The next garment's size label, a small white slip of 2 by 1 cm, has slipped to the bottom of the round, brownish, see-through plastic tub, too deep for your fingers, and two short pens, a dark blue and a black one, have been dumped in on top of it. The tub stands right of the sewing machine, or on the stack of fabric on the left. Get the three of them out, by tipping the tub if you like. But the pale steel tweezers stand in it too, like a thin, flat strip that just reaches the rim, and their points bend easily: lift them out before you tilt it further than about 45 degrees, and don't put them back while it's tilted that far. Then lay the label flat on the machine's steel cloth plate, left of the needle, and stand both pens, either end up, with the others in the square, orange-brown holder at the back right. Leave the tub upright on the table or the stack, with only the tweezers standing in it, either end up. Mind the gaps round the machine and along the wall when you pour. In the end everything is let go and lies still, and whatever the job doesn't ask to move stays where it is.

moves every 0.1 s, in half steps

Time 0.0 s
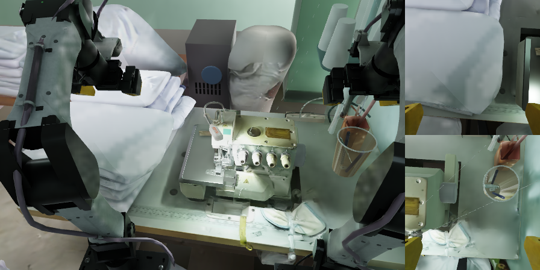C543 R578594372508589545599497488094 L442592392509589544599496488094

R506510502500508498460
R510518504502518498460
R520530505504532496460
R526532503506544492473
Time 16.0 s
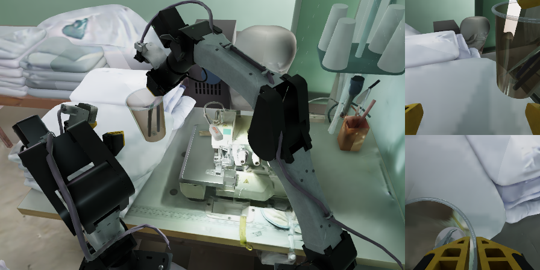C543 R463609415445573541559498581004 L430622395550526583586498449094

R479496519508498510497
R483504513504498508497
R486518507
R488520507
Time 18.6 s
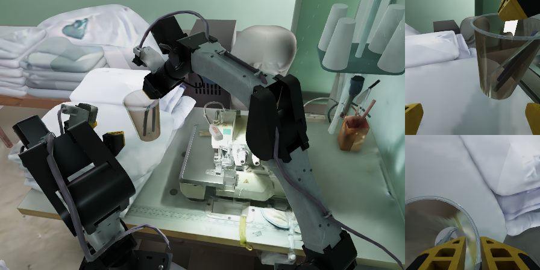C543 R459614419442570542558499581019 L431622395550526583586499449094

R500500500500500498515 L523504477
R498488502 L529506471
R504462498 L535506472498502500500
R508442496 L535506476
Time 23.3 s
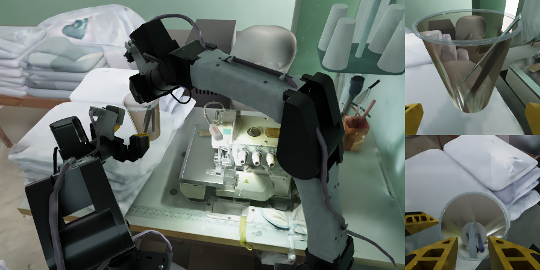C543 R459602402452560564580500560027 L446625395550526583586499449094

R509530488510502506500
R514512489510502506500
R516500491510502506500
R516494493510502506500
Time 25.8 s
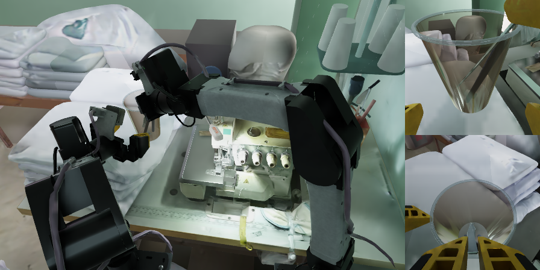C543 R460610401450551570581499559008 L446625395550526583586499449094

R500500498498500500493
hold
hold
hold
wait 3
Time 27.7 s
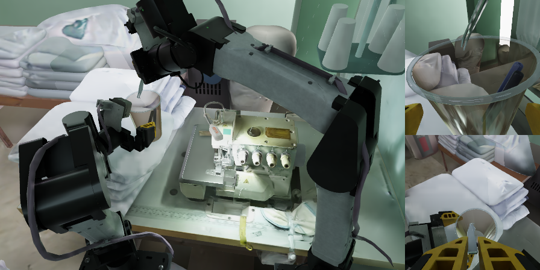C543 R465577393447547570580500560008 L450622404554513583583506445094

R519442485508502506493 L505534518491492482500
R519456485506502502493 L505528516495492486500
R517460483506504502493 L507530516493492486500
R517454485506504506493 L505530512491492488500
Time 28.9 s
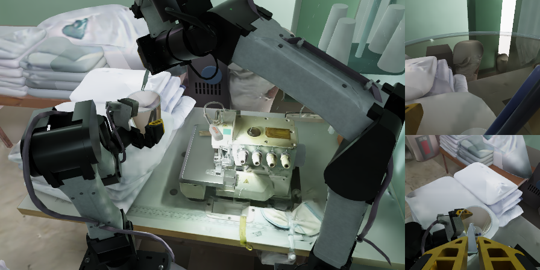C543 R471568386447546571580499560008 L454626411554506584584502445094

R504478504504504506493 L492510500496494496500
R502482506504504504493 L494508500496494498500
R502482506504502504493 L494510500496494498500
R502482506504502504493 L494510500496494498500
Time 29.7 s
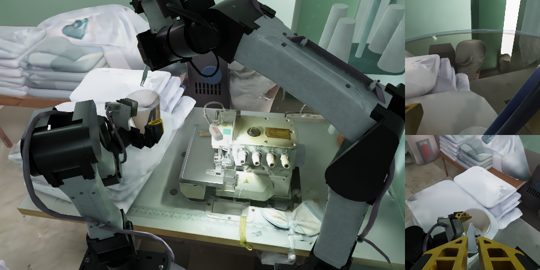C543 R471565386446544572580500560008 L453626411552506585585500448094

R500498504 L500506498
R500502504 L500504498
R498504502
R498504502
R498504502
R498504502
R498504500
R498504500
R498504500
R498504500
R498504500
R498504502
R498504502
R498504500
R498504500
R498504500 L502498500500500500494
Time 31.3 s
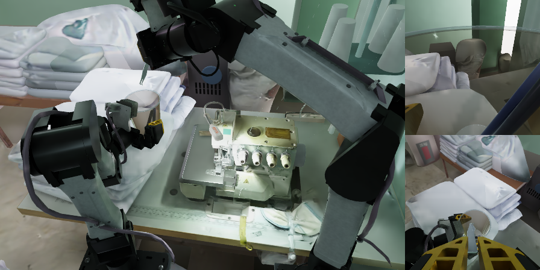C543 R471565386446543572580500560008 L453627411552506585586500448094

R498504500 L502498500500500500494
R498504502 L500498500500500500489
R500504502 L500498500500500500489
R500504502 L500498500500500500489
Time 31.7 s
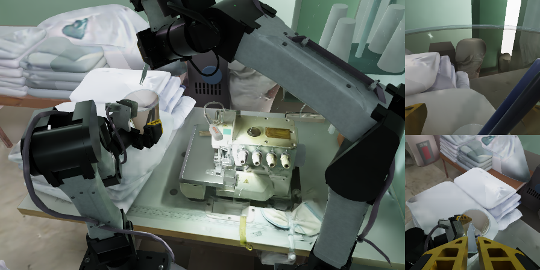C543 R471565386446543572580500560008 L453627411552507585586499448086

R498504500 L500498500500500500494
R498504500 L500498500500500500494
R498504500 L500496500502500500494
L500498500502500500504
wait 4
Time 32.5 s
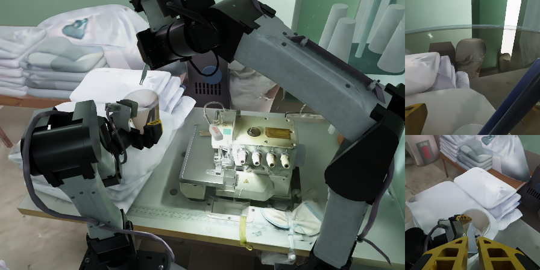C543 R471565386446543572580500560008 L453627411552507585586499448086

L492490498496498492500
L486480495489496484500
L478472491481494473500
L470466491476490465500
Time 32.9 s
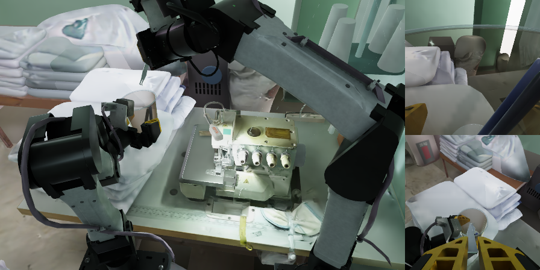C543 R471565386446543572580500560008 L451626409550510586586487451086

L466466491476490461500
L464466494478490457500
L464468496478490457500
L464470496476490457500
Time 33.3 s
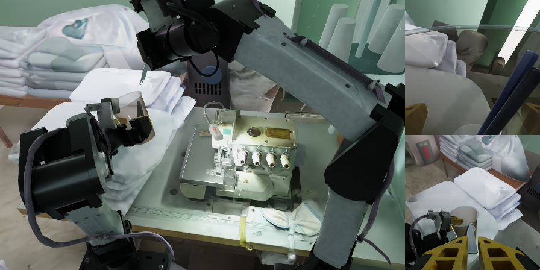C543 R471565386446543572580500560008 L445626407546514588584461462086

L466470495476490457500
L466470495478490457500
L466470495480490459500
L466470495480490459500
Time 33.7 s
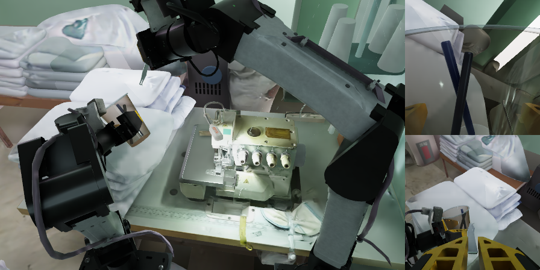C543 R471565386446543572580500560008 L440627405543518589574437478086

L466470495480490459500
L466468495480492461500
L466466495482492461500
L466464495484492463500
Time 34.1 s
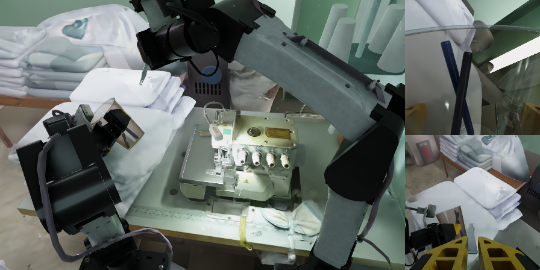C543 R471565386446543572580500560008 L435630402541524588560420494086

L466462495484492463500
L466460497484492465500
L466462497484492465500
L464464498484492465500
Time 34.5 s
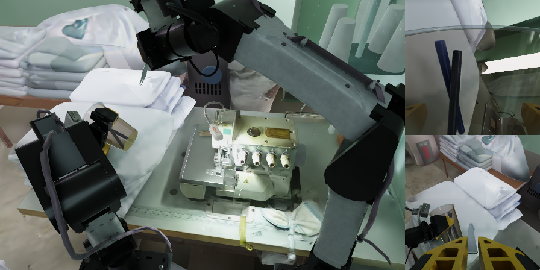C543 R471565386446543572580500560008 L430631399540529587540409512086

L464468498484492465500
L464470498484494465500
L466470499486494465500
L466468503489494466500
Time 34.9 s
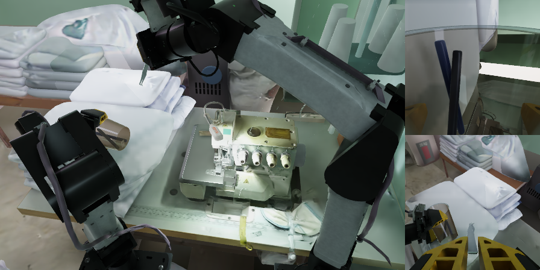C543 R471565386446543572580500560008 L425632397540534585515406531086

L470466507491492468500
L472464509491492468500
L476462511493492470500
L477460513495492470500
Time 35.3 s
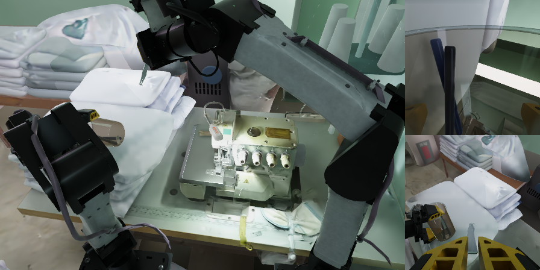C543 R471565386446543572580500560008 L422632396541536584496409541086

L481460515495492472500
L483460517495490472500
L485460517497490472500
L485460517495490470500
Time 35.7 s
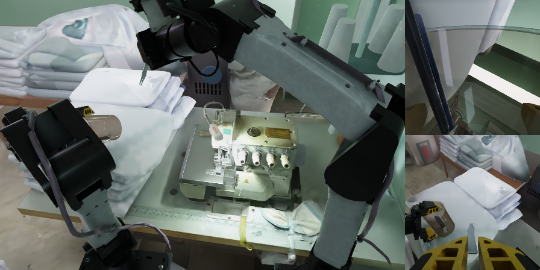C543 R471565386446543572580500560008 L420630397540536584481413546086

L487460519495490470500
L487460517495490470500
L491462516495490470500
L495462516493490470500
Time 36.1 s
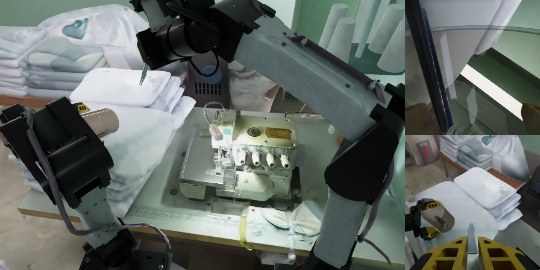C543 R471565386446543572580500560008 L420629399539535585467419549086

L501462516493490470500
L505462516493490470500
L519464515493490470500
L529464515493490472500
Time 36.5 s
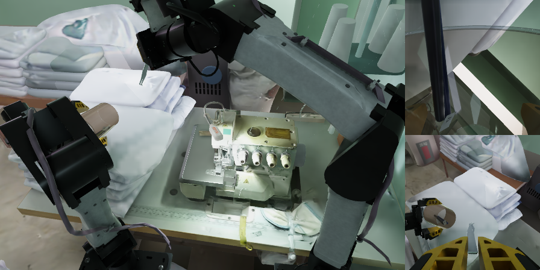C543 R471565386446543572580500560008 L421627400539535585451430552086

L545464514495492478500
L559472511497494484500
L569482511498496490500
L567486511498498496500
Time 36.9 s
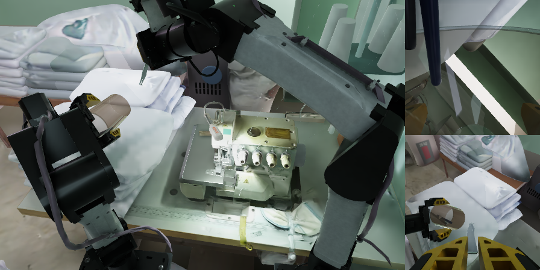C543 R471565386446543572580500560008 L431624403541533585447433551086

L563486511500498502500
L561486513502498506500
L536490508513506527500
L514494503522512547500
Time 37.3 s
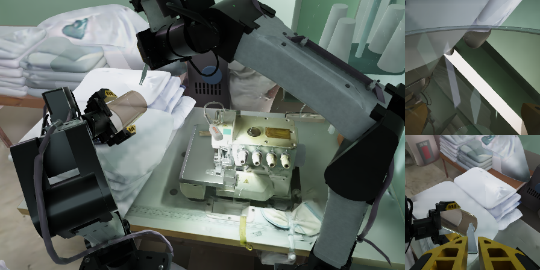C543 R471565386446543572580500560008 L441623405542533585452429552086

L498496500539526578500
L498492500553540606500
L502488500563550623500
L502488500568554631500
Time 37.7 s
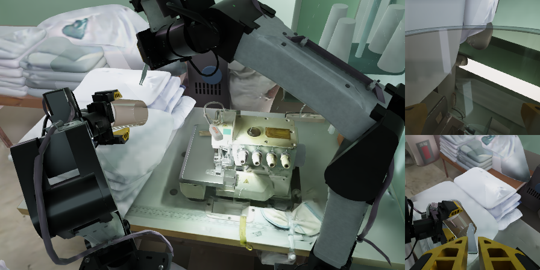C543 R471565386446543572580500560008 L439623405542534584498407538086

L502488500568554631500
L504490498566554629500
L508492500554540602500
L512492501543528574500
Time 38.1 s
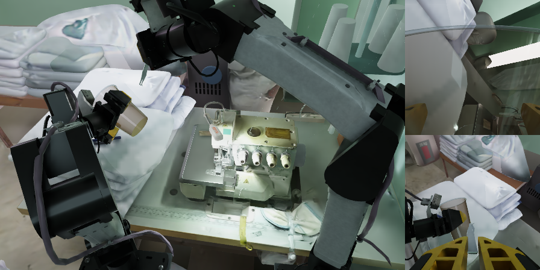C543 R471565386446544572580500560008 L438622407543533584549414509086

L520496503538520556500
L524498505536516550500
L526500503536514546500
L524502503536512544500
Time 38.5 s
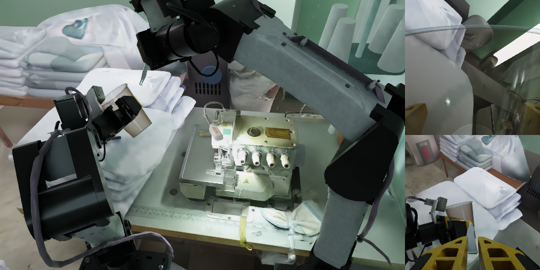C543 R471565386446544572580500560008 L442622408544528585569429488086

L522502505536510544500
L524504507534510545500
L522508507532510543500
L520514507532508543500
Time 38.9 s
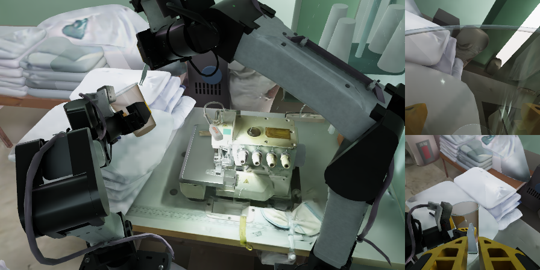C543 R471565386446544572580500560008 L446621409545518588582452468086

L522516507532508543500
L522518509532508543500
L522518509530508543500
L520518509530506543500
